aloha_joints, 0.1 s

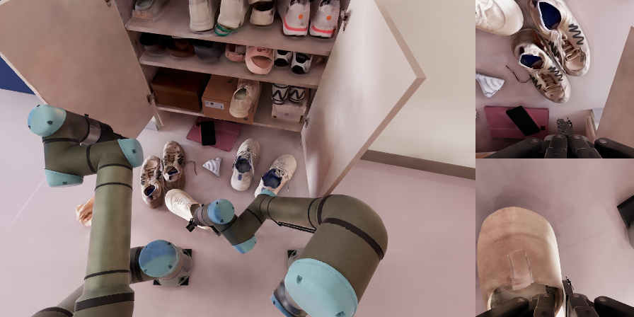R joints 139 -86 142 -174 -82 0, 174 192 83, 19 45 -87, -80 59 13, 10. L joints -259 -118 116 -113 -104 26, 368 414 364, 45 -14 -88, 30 95 0, 0. Camera -139 7 1063, 53 0 -85, 1 -100 0
[-4.515, -2.068, 2.026, -1.974, -1.810, 0.456, 0.00, 2.430, -1.505, 2.471, -3.039, -1.432, 0.004, 0.11]

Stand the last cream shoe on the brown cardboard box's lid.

[-4.515, -2.068, 2.026, -1.974, -1.810, 0.456, 0.00, 2.431, -1.684, 2.388, -2.790, -1.444, 0.031, 0.00]
